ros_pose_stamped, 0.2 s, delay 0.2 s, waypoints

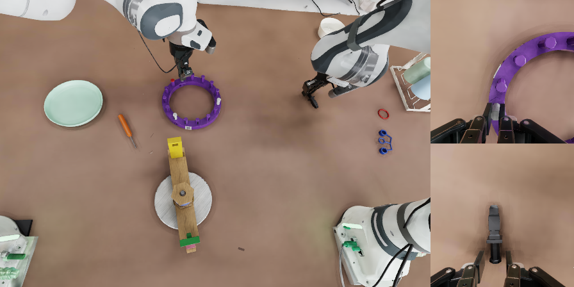R 511 -455 19, 9 4 -99, -40 92 0, 32. L 541 39 46, -3 1 -100, -92 -38 2, 13. Camera -3 7 706, 38 -11 -92, -4 -99 10
right_pose: {position: {x: 0.5106, y: -0.4545, z: 0.0193}, orientation: {x: -0.203, y: 0.978, z: 0.010, w: 0.049}}
right_gripper: {position: 0.0318}
left_pose: {position: {x: 0.5414, y: 0.0388, z: 0.0457}, orientation: {x: 0.831, y: -0.556, z: -0.014, w: 0.003}}
left_gripper: {position: 0.0135}

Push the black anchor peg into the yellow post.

right_pose: {position: {x: 0.5107, y: -0.4544, z: 0.0193}, orientation: {x: -0.201, y: 0.978, z: 0.011, w: 0.050}}
right_gripper: {position: 0.0003}
left_pose: {position: {x: 0.5413, y: 0.0389, z: 0.0457}, orientation: {x: 0.833, y: -0.553, z: -0.013, w: 0.009}}
left_gripper: {position: 0.0000}
